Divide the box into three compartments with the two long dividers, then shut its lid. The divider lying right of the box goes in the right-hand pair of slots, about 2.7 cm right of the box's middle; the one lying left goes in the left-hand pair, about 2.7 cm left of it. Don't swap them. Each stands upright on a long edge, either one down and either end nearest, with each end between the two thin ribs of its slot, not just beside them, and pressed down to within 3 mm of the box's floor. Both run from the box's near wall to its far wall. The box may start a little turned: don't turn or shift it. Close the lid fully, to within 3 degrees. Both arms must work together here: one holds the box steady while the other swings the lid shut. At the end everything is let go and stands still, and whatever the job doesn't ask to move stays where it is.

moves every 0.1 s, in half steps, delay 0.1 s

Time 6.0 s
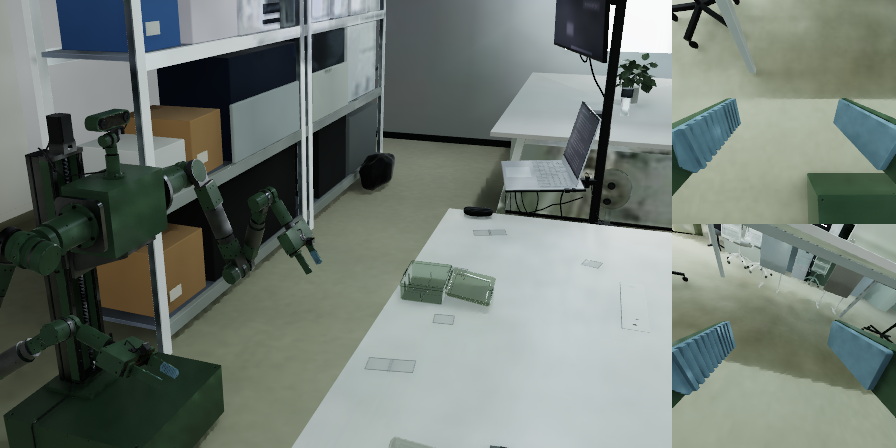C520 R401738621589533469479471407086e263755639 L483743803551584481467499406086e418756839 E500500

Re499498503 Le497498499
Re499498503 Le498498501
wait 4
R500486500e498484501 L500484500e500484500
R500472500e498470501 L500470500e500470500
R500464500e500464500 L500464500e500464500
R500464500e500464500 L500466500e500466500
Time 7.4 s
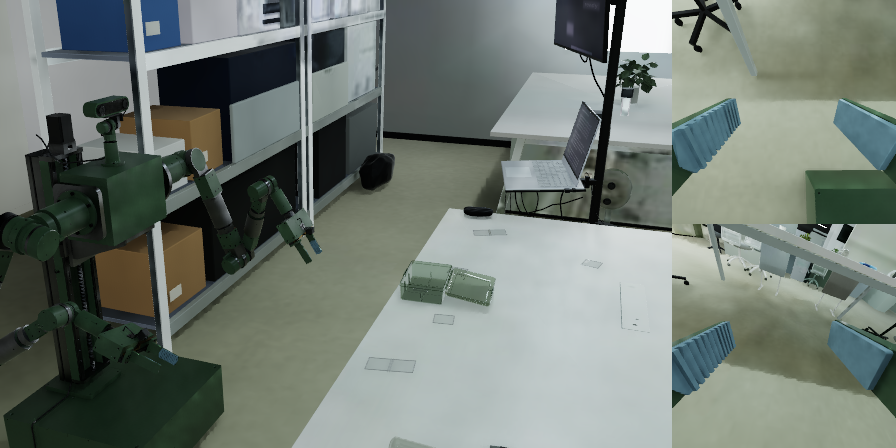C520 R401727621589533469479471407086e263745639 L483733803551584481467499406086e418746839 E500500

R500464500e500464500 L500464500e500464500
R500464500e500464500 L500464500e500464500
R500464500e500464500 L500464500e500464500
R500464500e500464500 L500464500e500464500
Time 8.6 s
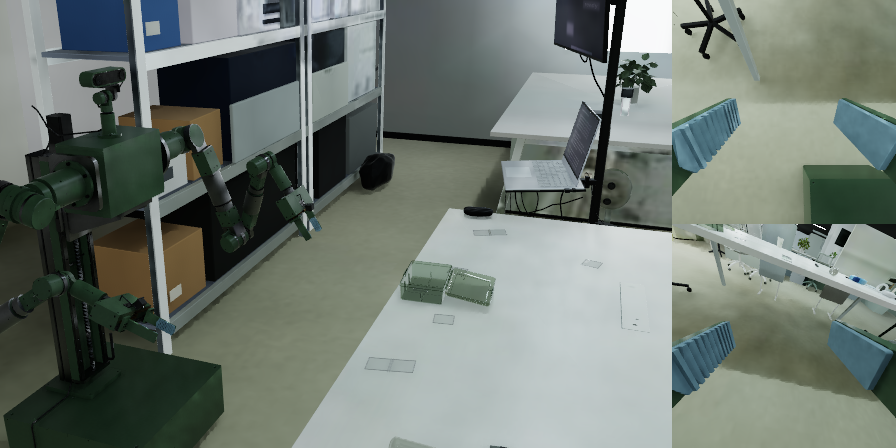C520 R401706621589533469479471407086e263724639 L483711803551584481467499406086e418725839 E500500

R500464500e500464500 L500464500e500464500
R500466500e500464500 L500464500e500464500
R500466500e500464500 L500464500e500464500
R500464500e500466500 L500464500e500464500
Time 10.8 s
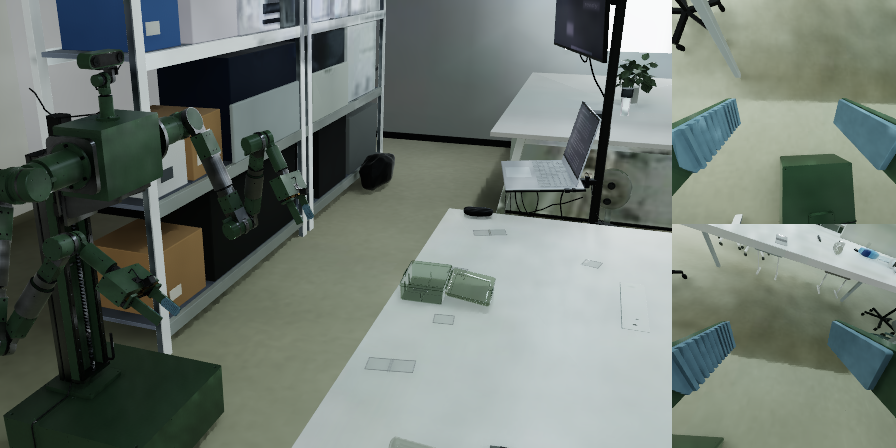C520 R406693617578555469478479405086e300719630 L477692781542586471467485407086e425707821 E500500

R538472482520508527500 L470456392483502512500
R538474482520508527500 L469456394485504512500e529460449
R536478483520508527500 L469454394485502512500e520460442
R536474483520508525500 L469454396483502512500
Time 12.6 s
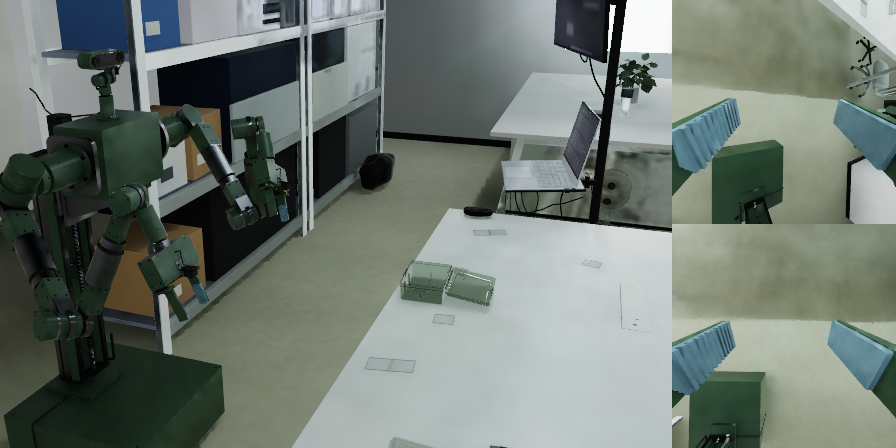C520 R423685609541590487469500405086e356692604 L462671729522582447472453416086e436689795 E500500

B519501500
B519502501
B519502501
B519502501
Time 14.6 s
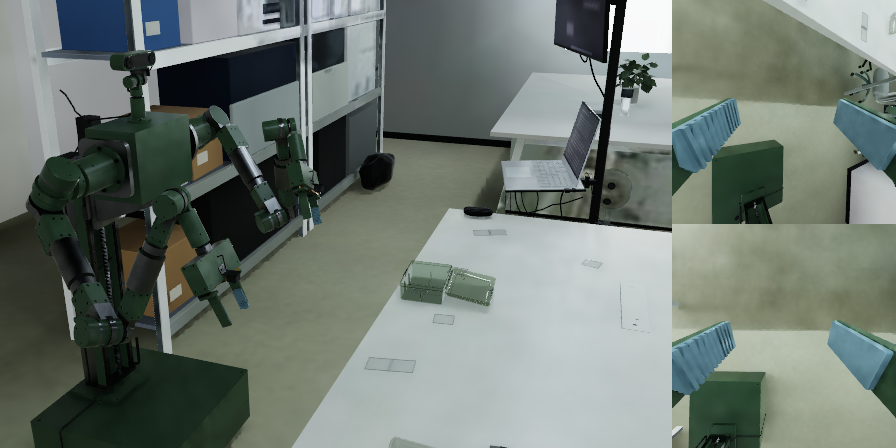C520 R447685602541590487470500405086e380692597 L486671723522582447473453416086e459689789 E500500

B520502500
B519502500
B519502501
B519502501
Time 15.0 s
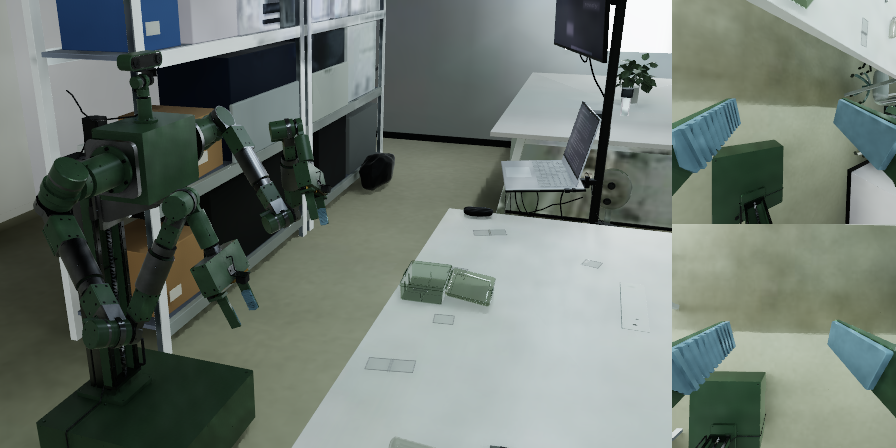C520 R453685601541590487470500405086e386692596 L492671721522582447473453416086e465689787 E500500

B519502501
B519502501
B519502501
B519502501
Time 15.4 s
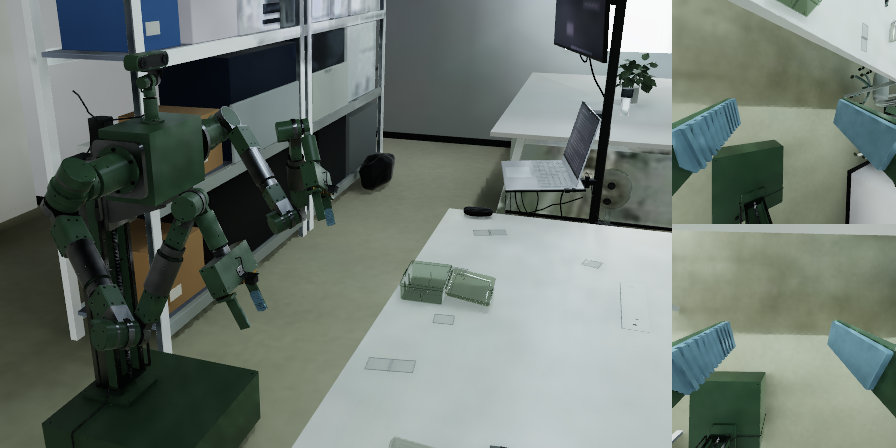C520 R458685600541590487470500405086e391692595 L497671720522582447473453416086e470689786 E500500

B520502501
B520502501
B520502501
B520502501
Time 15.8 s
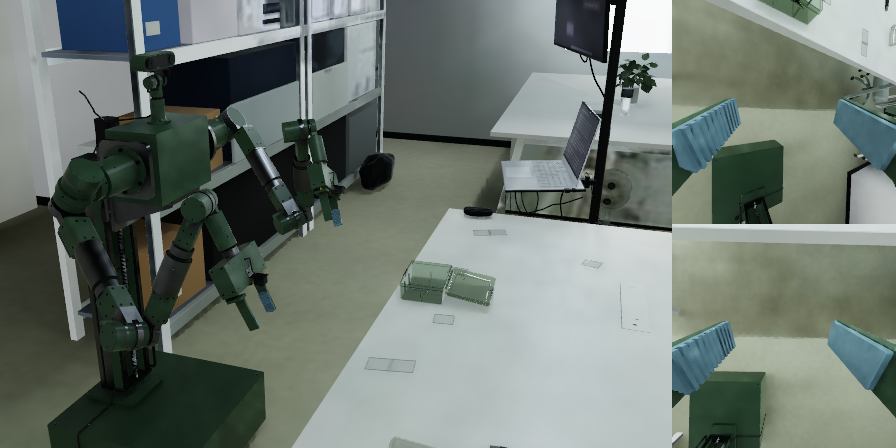C520 R463685599541590487470500405086e396692594 L501671719522582447473453416086e474689785 E500500

B519501500
B519501501
B519501501
B519502501
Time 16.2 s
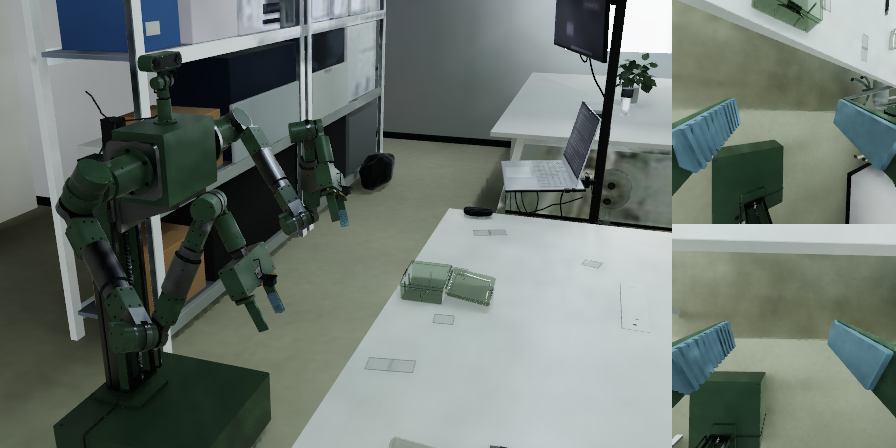C520 R469685597541590487470500405086e401692592 L507671718522582447473453416086e479689783 E500500

B519502501
B519502501
B519502501
B519502501
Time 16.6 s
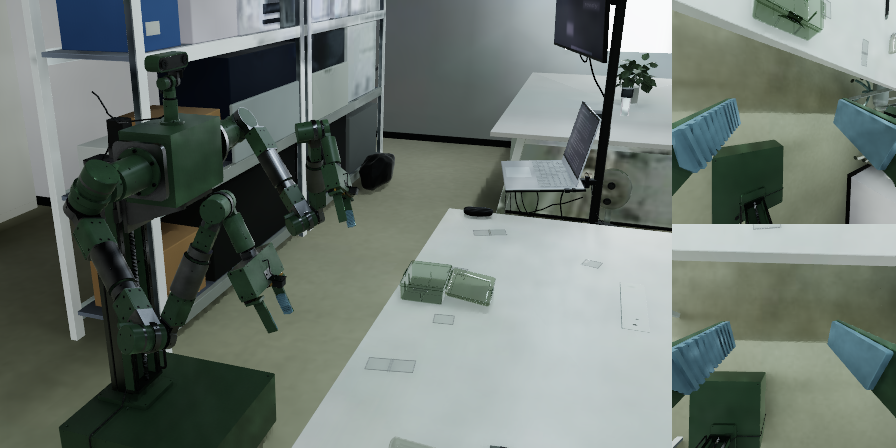C520 R474685596541590487470500405086e407692591 L511671717522582447473453416086e484689782 E500500

B520502501
B520502501
B520502501
B520502501
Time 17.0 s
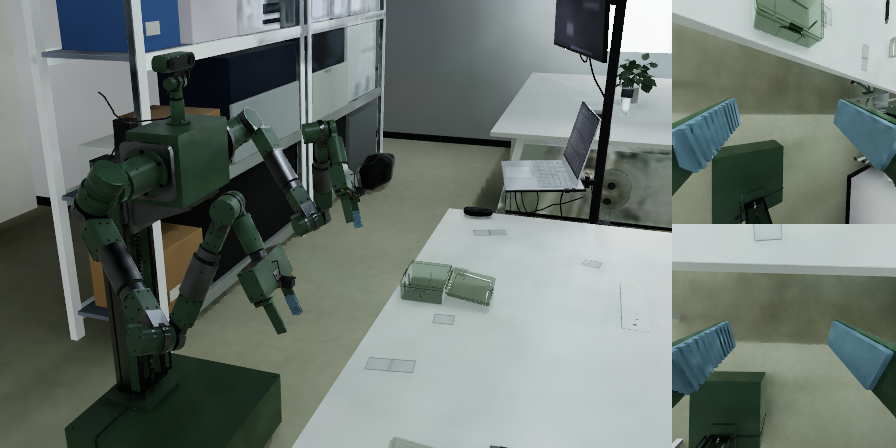C520 R479685595541590487470500404086e412692589 L516671715522582447473453416086e489689781 E500500

B519502501
B519502500
B519502500
B519502501
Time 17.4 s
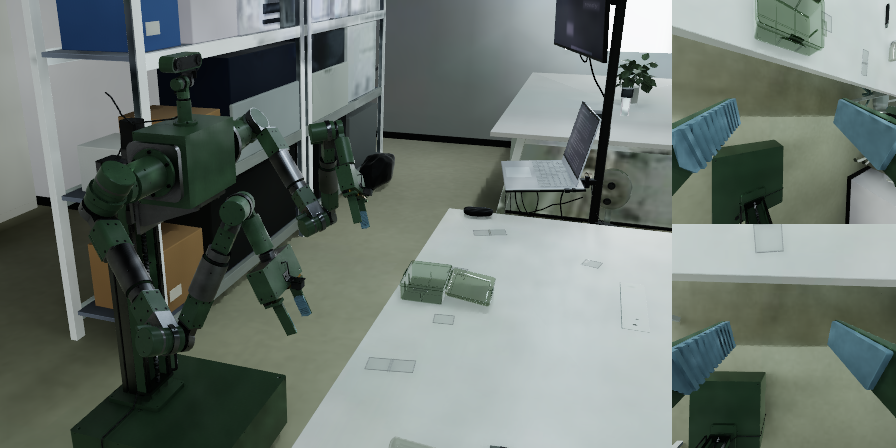C520 R484685594541590487471500404086e416692588 L521671714522582447473453416086e493689780 E500500

B519502501
B519502501
B519502501
B519501501
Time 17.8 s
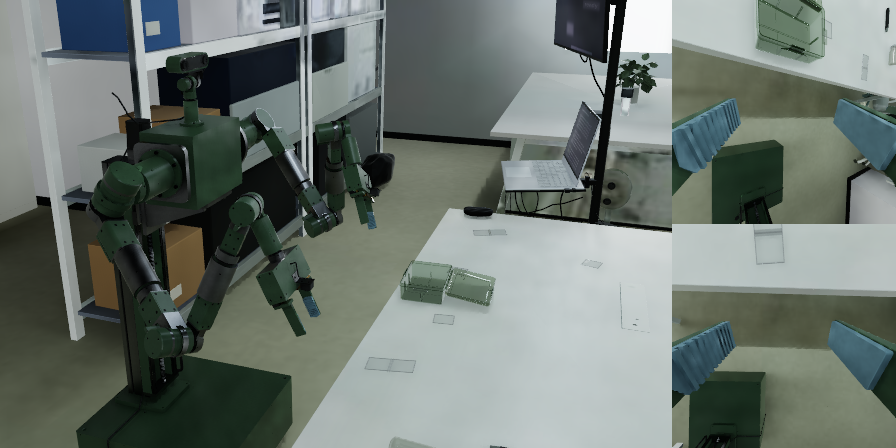C520 R489685592541590488471500404086e422692587 L526671713522582447473453416086e499689779 E500500

B520501501
B520502501
B520502501
B519502501
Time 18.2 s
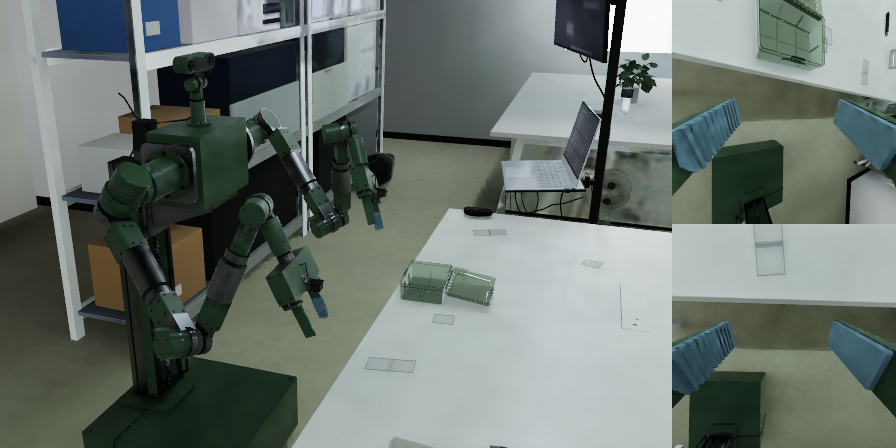C520 R494685591541590488471500404086e427692586 L531671712522582447474453416086e504689777 E500500

B519502501
B519502501
B519502501
B519502500
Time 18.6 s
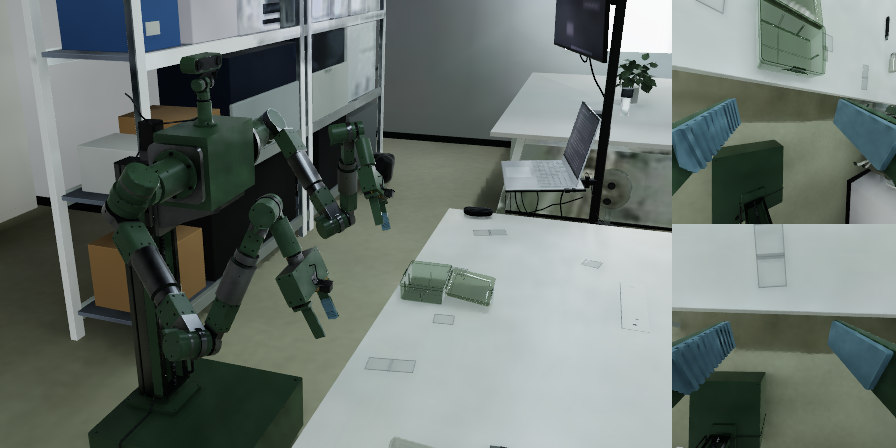C520 R499685590541590488471500404086e432692584 L536671711522582447474453416086e509689776 E500500

B519502501
B520502501
B520502501
B520502501
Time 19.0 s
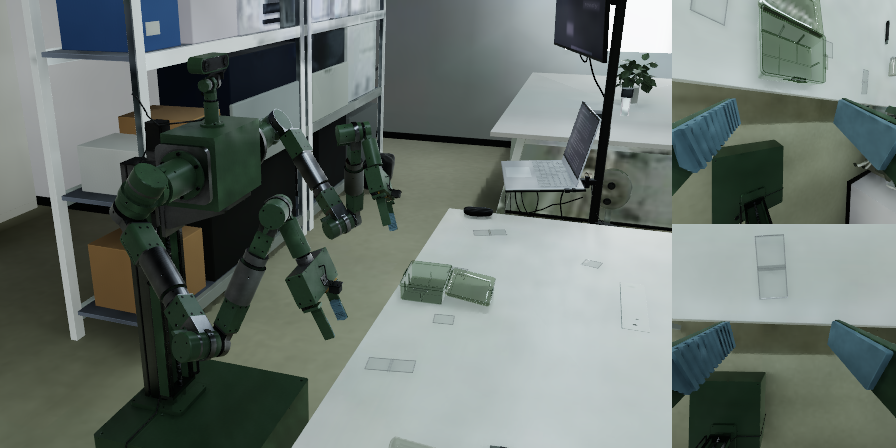C520 R504685589541590488471500404086e437692583 L541671710523582447474453416086e513689775 E500500

B519502501
B519501501
B519501501
B519501501
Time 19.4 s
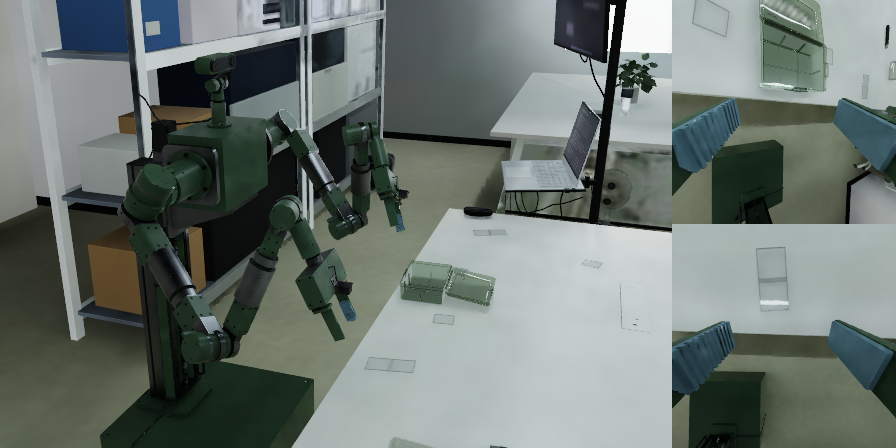C520 R510685588541590488471500404086e443692582 L546671709523582447474453416086e519689774 E500500

B519502501
B520502501
B519502501
B520502501
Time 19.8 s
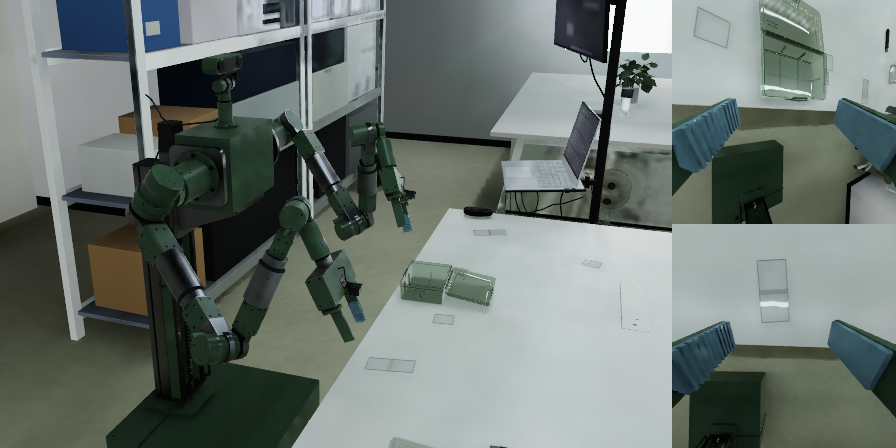C520 R514685587541590488471500404086e447692581 L551671708523582447474453416086e523689773 E500500

B519502500
B519502500
B519502501
B520502501
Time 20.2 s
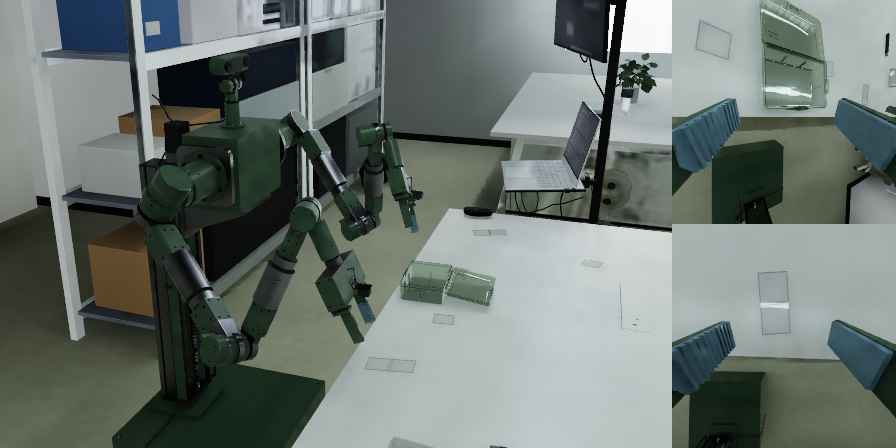C520 R520685585541590488471500404086e453692579 L556671706523582448474453416086e528689772 E500500

B520502501
B520502501
B519502501
B519502501
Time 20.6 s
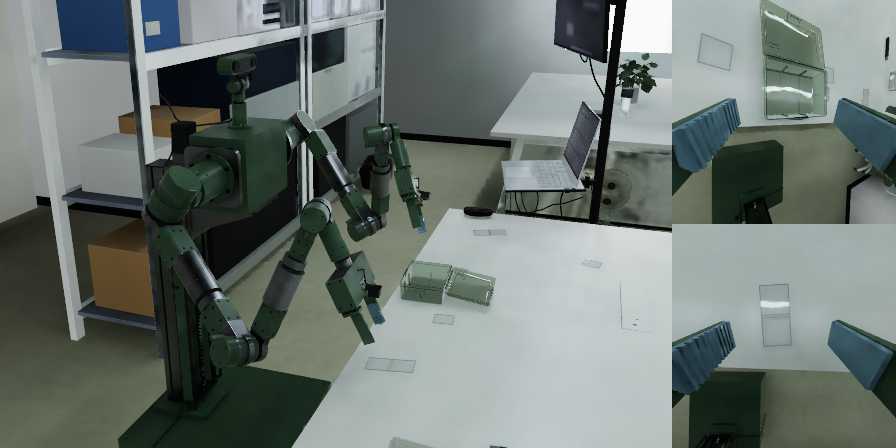C520 R525685584541590488472500404086e458692578 L561671705523582448474453416086e533689770 E500500

B519502501
B519502500
B519502501
B515501501
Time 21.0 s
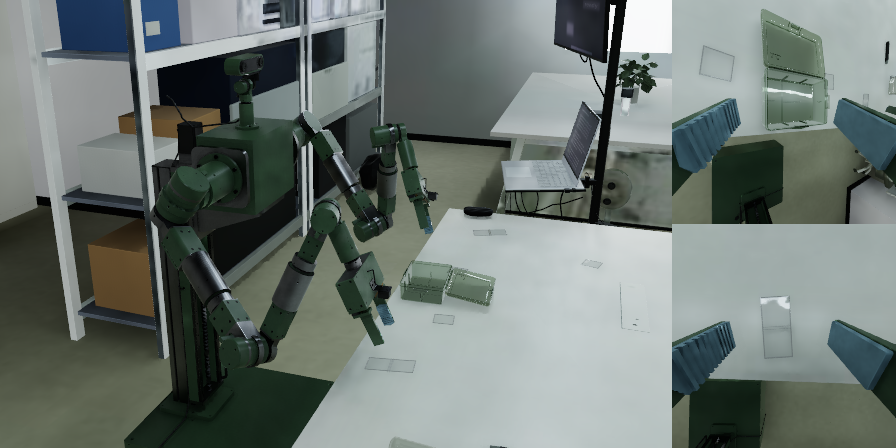C520 R530685583541590488472500404086e463692577 L566671704523582448474453415086e538689769 E500500

B510501500
hold
hold
hold
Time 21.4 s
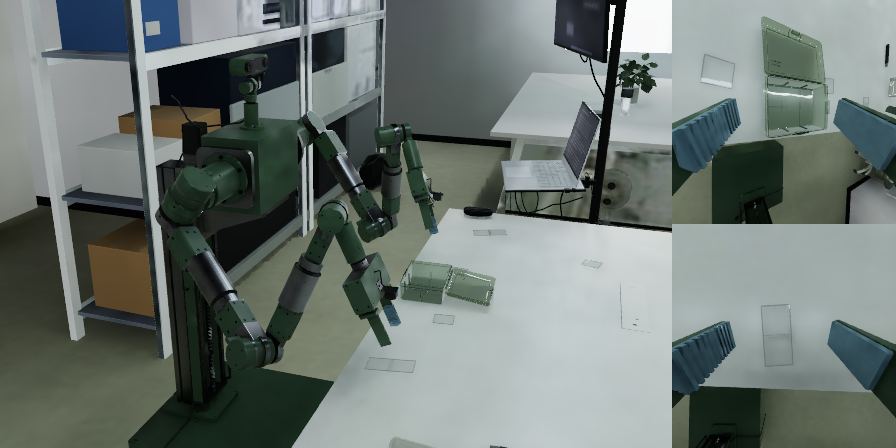C520 R533685582541590488472500404086e466692576 L569671703523582448474453415086e541689769 E500500

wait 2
R503506501502500508500
R503512503503498516500
R506520504507496527493e508448453
R509526503509496535493
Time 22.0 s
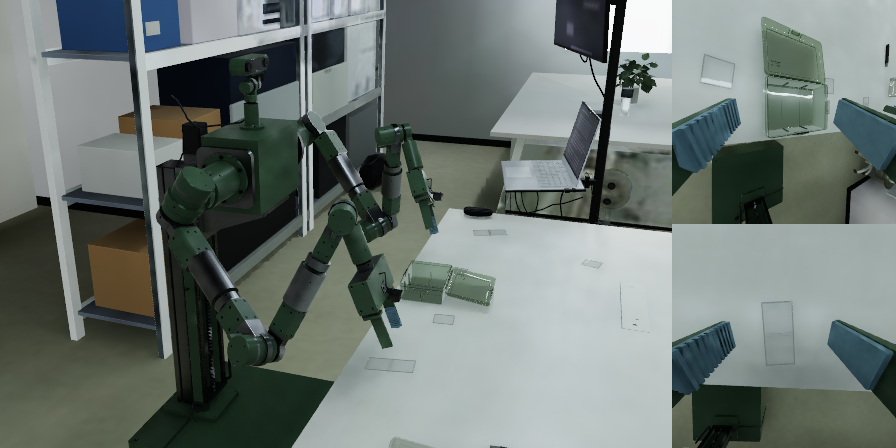C520 R534688583533594491473500404084e468688573 L569671703523582448474453415086e541689769 E500500

R509526501508496537492
R509526501509498539494
R507524502507496529495
R507522502504498520500
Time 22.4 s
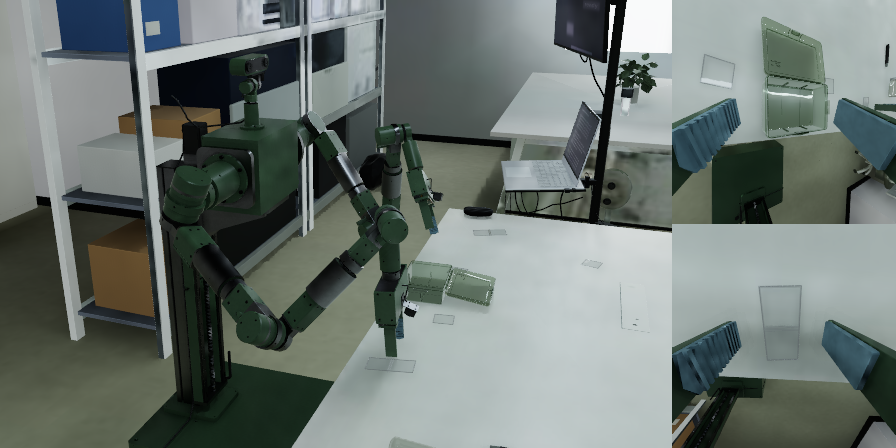C520 R536694584506600498475500403074e472677567 L569671704523582448474453415086e541689769 E500500

R505526503503500510500
R501530502
R500516500
R500504500e495496491
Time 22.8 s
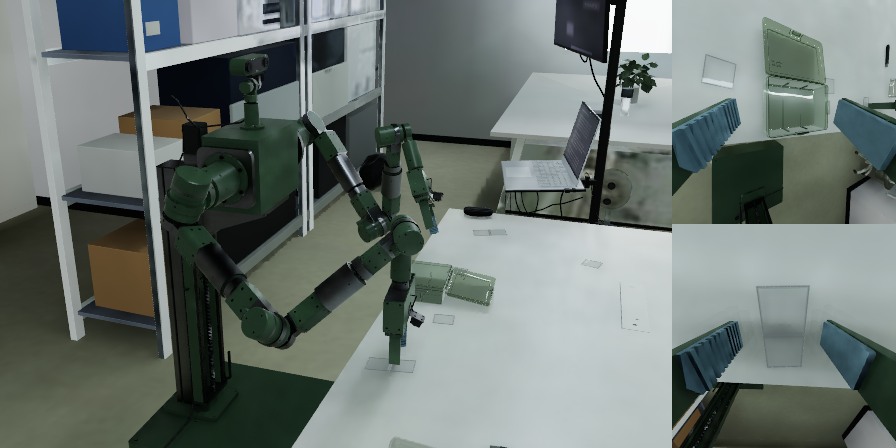C520 R537699584500600500476500403072e474676567 L569671704523582448475453415086e541689769 E500500

Re498494492
hold
hold
hold
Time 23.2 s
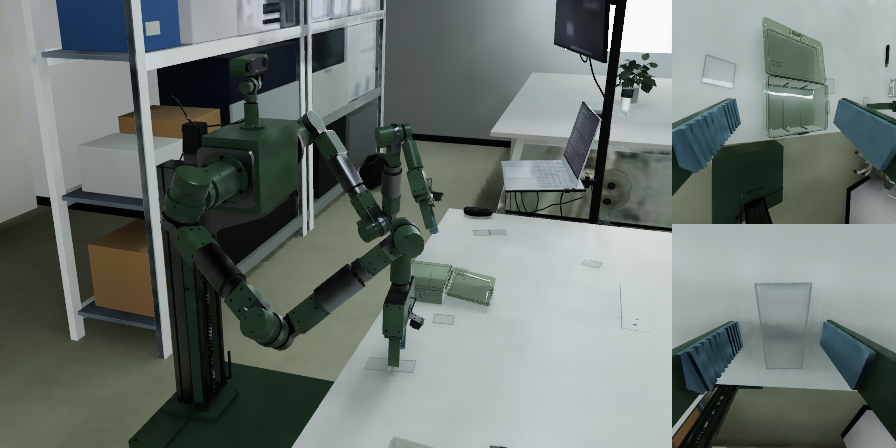C520 R537700584499600500476500403072e473676566 L569671704523582448475453415086e541689769 E500500

R497514497500500500495
R494530496500500500495
R495526497500500500495
R497518499
R499514498
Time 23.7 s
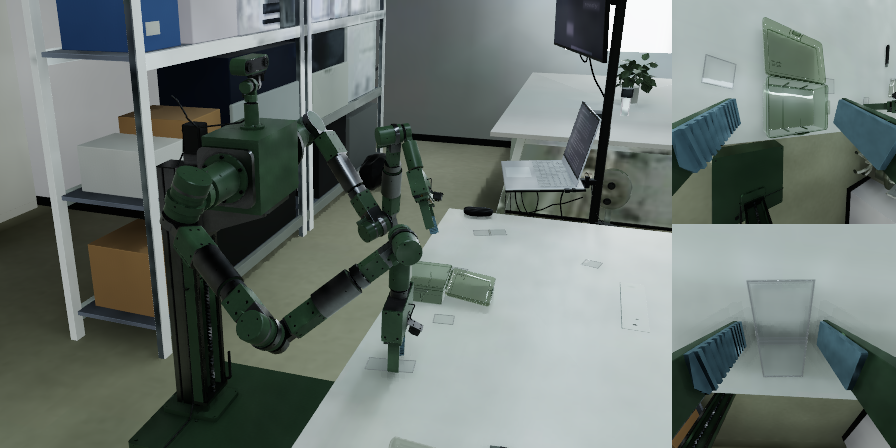C520 R536704584500600501476500403066e471678566 L569671704523582448475453415086e541689769 E500500

R500512500e492496490
R500506500e494492489
hold
hold
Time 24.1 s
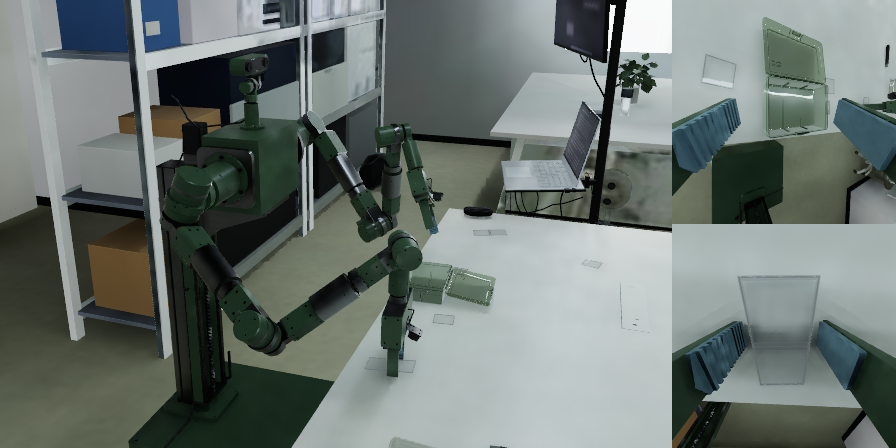C520 R536707584499600500476500403065e469678565 L569671704523582448475453415086e541689769 E500500

hold
R500498500500500500475
R500500500500500500475
R500500500500500500490
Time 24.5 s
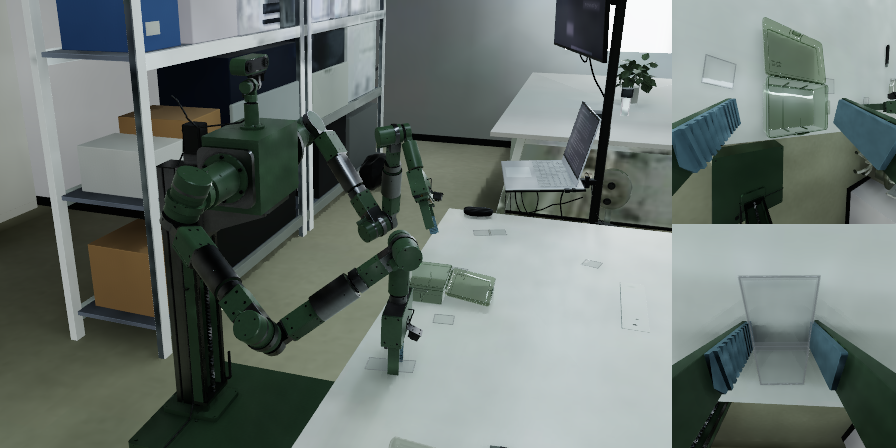C520 R536707584499600500476500403050e469678565 L569671704523582448475453415086e541689769 E500500

R498498501500500500492
R500498500500500500492
R500500500500500500492
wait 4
R500480500 L499498496498500501500
R500462500 L498496494496500499500
R509446522511500496490 L496496493496500499493e521496533
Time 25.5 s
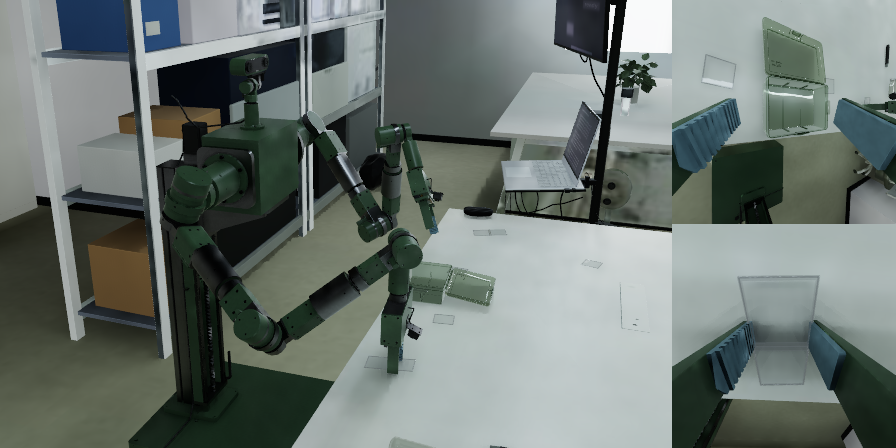C520 R536704583499600500476500403048e470677565 L569671704523582447474453416086e541689770 E500500

R515436546523502494490 L494496489494498502493e530490541
R520424561532502494490 L497494490494498500492
R523416570535500493490 L494492487494500500494
R527426584534500493490e536478520 L491490484492498501490e509498516
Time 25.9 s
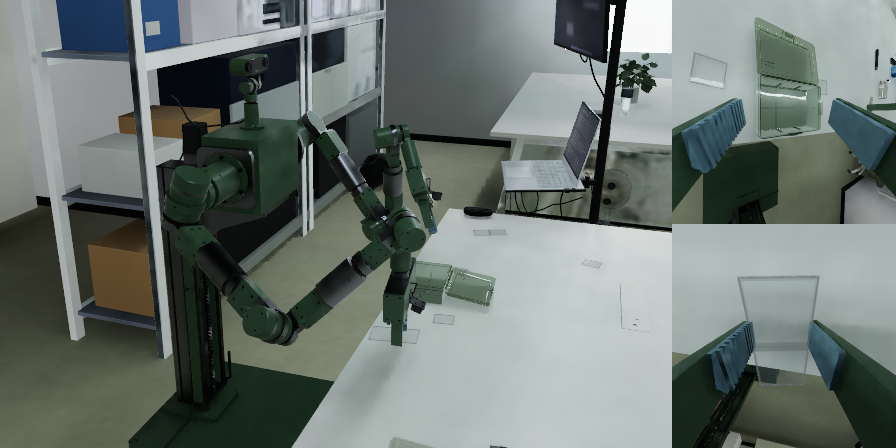C520 R539690594503598518475518405048e476673568 L568670701523579444475449418075e544688774 E500500

R531438595532500494490e533484523 L492488482489498499492e513496521
R533456601527500493490 L492492482489498499489
R533470607522500495490 L489490478490496501490
R534484609520500496490 L488488477490498501488
